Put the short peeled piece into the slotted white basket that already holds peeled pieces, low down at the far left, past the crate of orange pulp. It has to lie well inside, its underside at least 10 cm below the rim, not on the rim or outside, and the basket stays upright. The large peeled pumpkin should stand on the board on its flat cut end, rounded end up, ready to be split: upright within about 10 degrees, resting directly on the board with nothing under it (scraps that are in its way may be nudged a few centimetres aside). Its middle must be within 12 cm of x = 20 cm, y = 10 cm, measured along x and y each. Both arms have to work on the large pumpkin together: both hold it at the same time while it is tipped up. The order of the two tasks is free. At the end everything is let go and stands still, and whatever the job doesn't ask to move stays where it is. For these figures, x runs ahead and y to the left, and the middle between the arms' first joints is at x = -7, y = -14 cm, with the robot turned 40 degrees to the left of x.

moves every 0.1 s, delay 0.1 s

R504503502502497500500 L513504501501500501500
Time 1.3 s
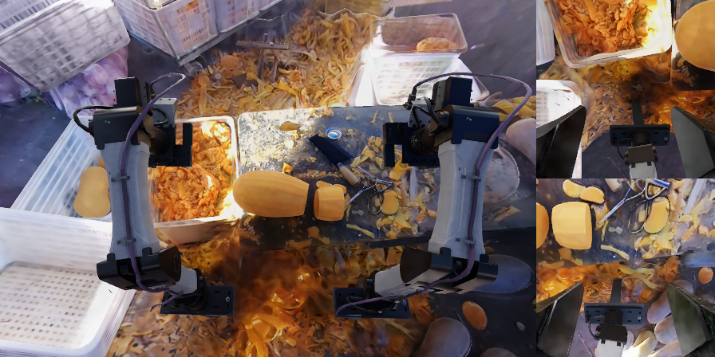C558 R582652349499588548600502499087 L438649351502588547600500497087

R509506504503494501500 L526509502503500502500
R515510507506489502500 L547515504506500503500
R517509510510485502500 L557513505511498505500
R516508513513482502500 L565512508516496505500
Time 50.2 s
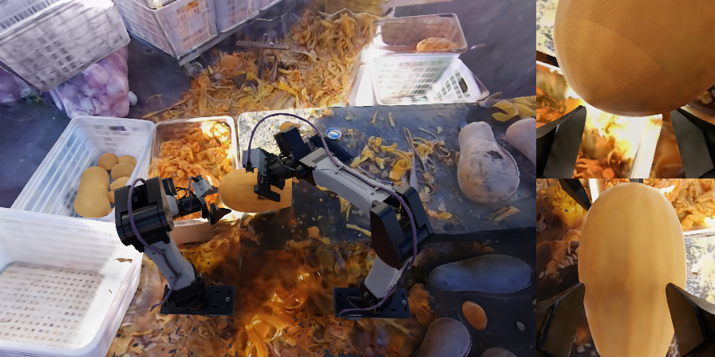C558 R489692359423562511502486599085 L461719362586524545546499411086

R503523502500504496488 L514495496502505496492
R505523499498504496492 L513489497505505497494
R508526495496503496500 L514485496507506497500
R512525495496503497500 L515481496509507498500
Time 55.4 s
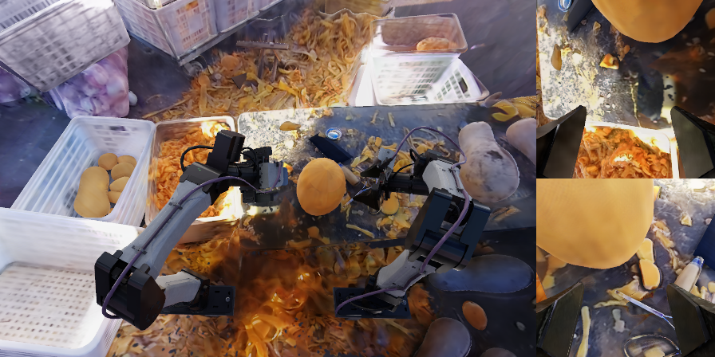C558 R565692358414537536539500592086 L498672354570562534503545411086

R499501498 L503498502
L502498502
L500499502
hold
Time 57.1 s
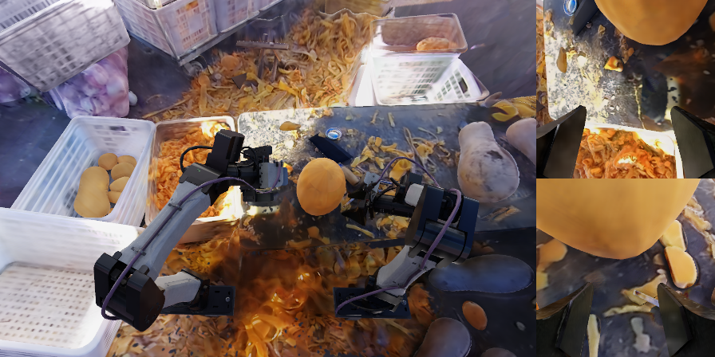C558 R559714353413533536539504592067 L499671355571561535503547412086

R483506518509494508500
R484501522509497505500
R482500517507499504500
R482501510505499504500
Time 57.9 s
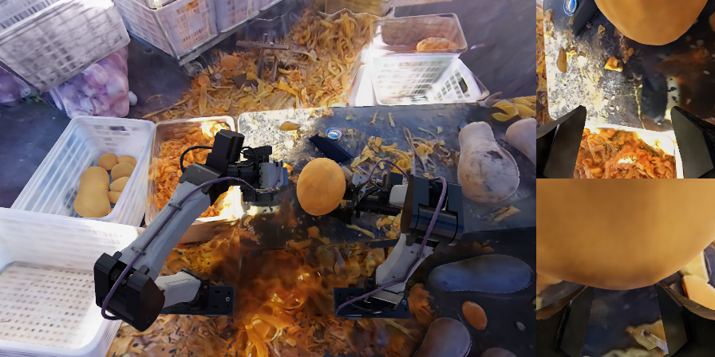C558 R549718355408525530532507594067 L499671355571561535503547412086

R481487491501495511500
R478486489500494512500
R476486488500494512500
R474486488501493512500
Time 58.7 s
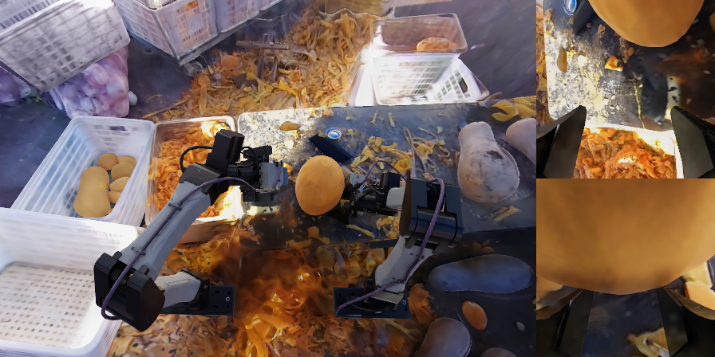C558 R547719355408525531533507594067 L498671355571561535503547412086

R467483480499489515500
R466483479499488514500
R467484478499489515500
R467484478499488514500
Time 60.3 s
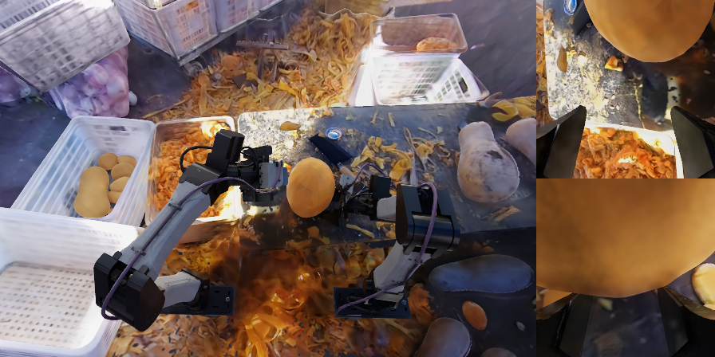C558 R539719354408525531534508594067 L498671355571561535503547412086

R469484476502485511500
R468484476502484511500
R468485476502484510500
R469486476503485510500
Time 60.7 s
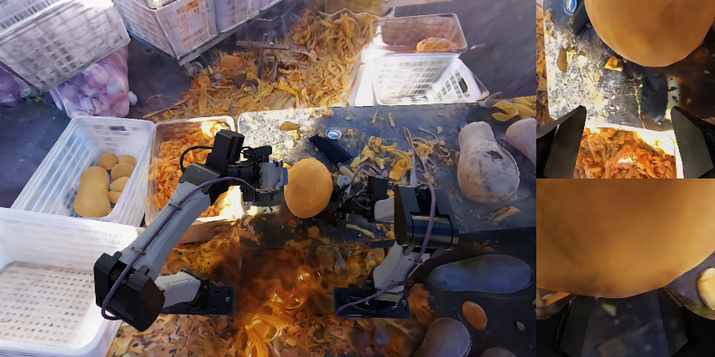C558 R537719354408525530533509594067 L498671355571561535503547412086

R476488482504488508500
R483491488505491505500
R490494494506494502500
R497498500506497499500
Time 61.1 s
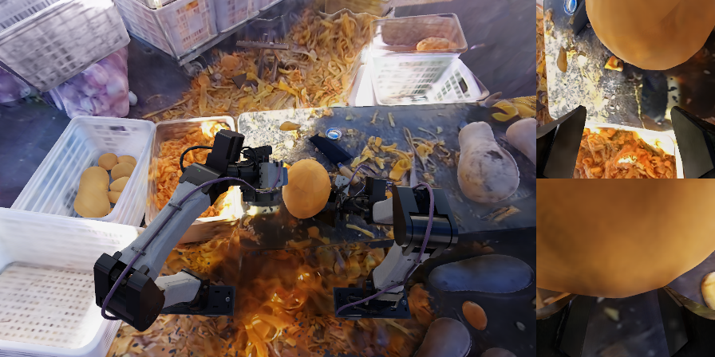C558 R536719353408525530533509594067 L498671355571561535503547412086

R506499498505499496500
R515500496503502493500
R526495492501505491500
R535491490500508489500
R537487496502509489500
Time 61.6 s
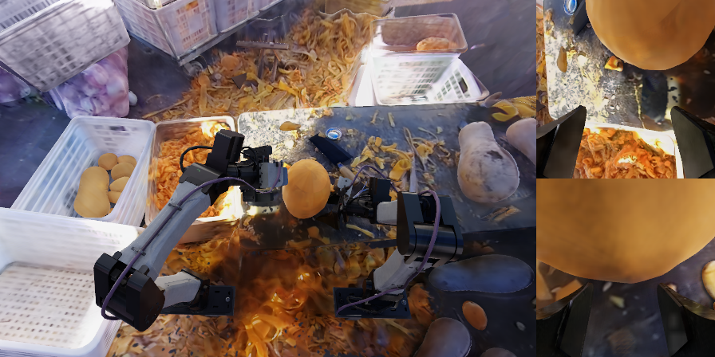C558 R540718351410530533536508593067 L498671355571561535503547412086

R535485501504508490500
R522492502503505493500
R512498502503502495500
R505501501502500496500
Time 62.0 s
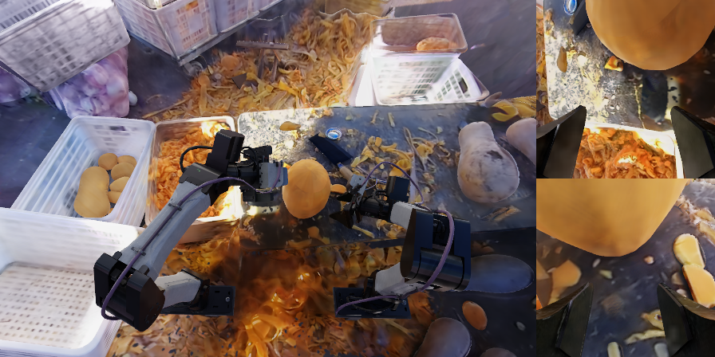C558 R550713350416535541545504589067 L498671355571561535503547412086

R504501504503499497500
R504499505504499497500
R504498507505500497500
R504499507504500498500
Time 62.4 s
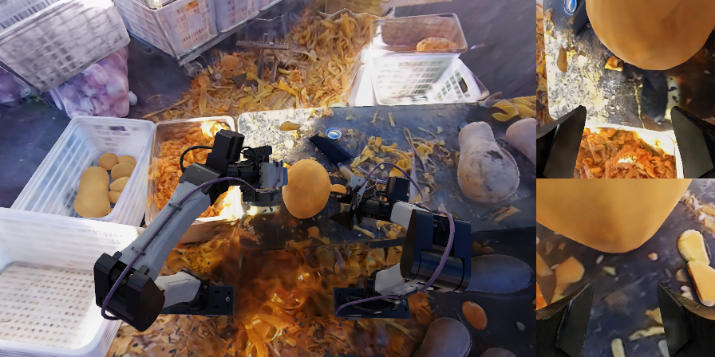C558 R550713349416537540545504589067 L498671355571561535503547412086

R503499505503500499500
R502499505
R501500503
hold
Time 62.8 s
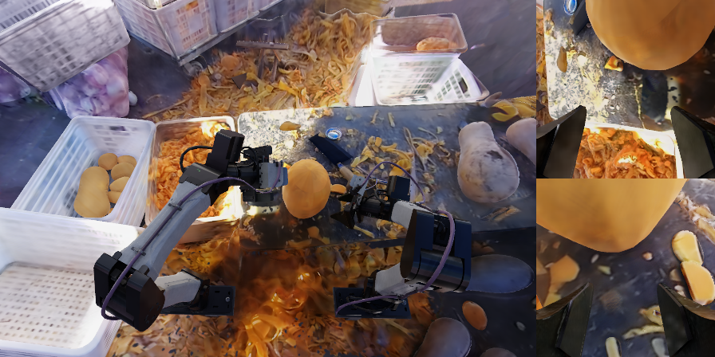C558 R551713351417537541545501589067 L498671355571561535503547412086

hold
hold
hold
hold
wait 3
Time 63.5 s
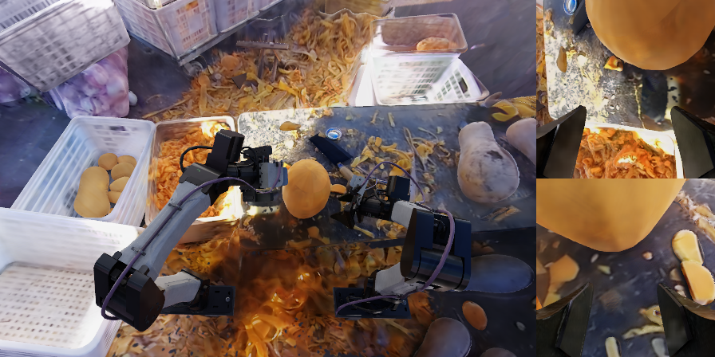C558 R551713351417537541545502589067 L498671355571561535503547412086

hold
hold
hold
hold
hold
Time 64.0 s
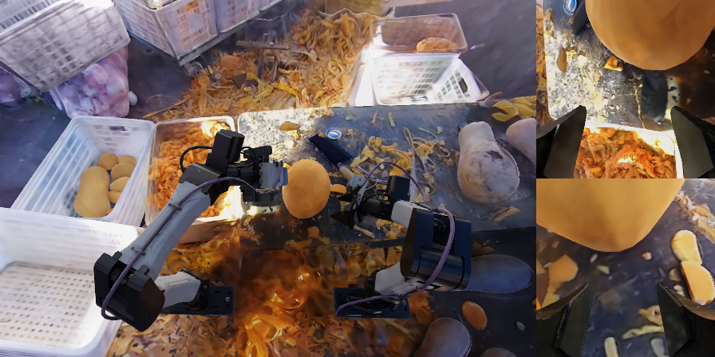C558 R551713351417537541545501589067 L498671355571561535503547412086

done
